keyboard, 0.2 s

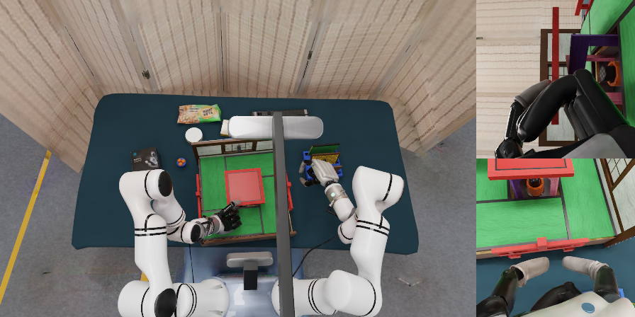R 245 1064 395, -57 82 9, 3 -8 100, 16, tips 14 96 114, 4 116 149, -8 77 94, -25 82 77, -43 75 77. L 18 1086 300, 44 0 90, 0 100 -1, 7, tips 15 98 109, 43 107 137, 34 76 79, 51 74 70, 61 80 51. Camera 1238, 1 92 40, 100 -1 0

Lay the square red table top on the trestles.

R> z6 L> d1 x7
